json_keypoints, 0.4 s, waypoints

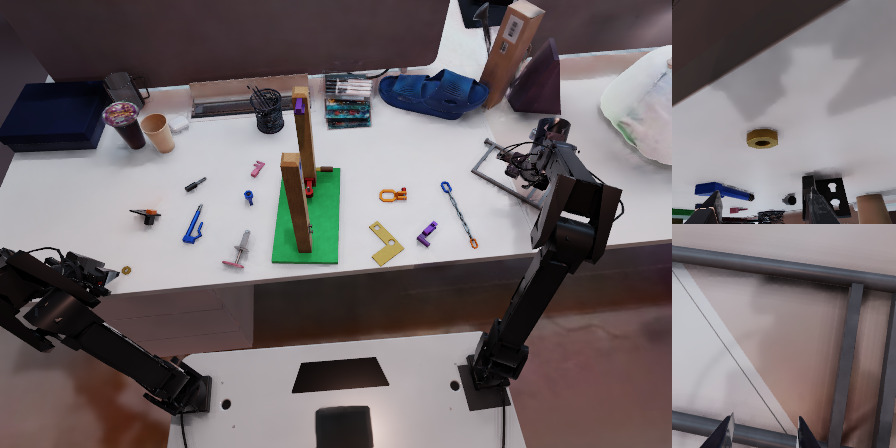R 448 -503 63, 47 -26 -84, -57 -82 -7, 28. L 274 513 52, 50 -29 -81, 53 85 2, 41. Camera -145 8 863, 52 -3 -85, -8 -100 -2
{"right": {"points": [391.2, -472.4, 163.9, 461.7, -483.4, 64.4, 434.3, -523.1, 61.2]}, "left": {"points": [213.2, 548.2, 149.2, 289.7, 538.9, 52.4, 257.8, 487.4, 51.1]}}

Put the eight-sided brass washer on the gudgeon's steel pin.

{"right": {"points": [382.8, -499.5, 157.2, 444.6, -524.6, 54.4, 410.2, -559.9, 54.2]}, "left": {"points": [211.9, 547.8, 147.3, 285.7, 538.2, 48.4, 254.1, 486.1, 48.6]}}
